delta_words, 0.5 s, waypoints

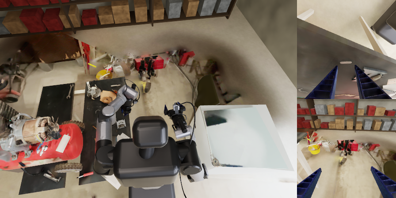R 171 1139 616, -20 25 95, 98 -3 22, 103. L -234 1253 586, -24 96 -18, 61 0 -79, 37. Camera 1272, -1 86 50, 100 2 0

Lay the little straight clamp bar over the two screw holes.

L down 9 tipaway 0 open 2
